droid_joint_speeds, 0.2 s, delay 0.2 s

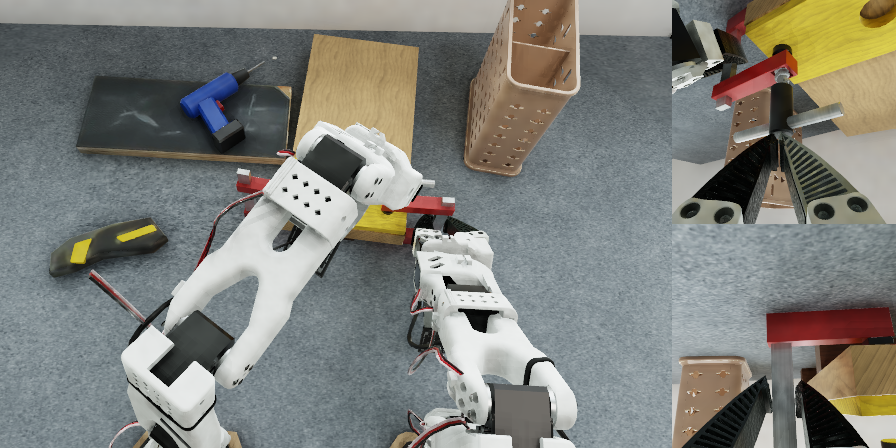R joints -4 -10 61 -8 93, 240 -112 46, 72 -5 -69, 2 100 -5, 11. L joints 30 15 -26 66 93, 255 -51 145, 47 -34 -82, 57 82 -1, 0. Camera 3 5 560, 42 -3 -91, 3 -100 5

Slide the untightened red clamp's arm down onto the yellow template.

[0.00, 0.00, 0.00, 0.00, 0.00, 1.00, 0.01, -0.04, 0.36, -0.33, 0.01, 1.00]
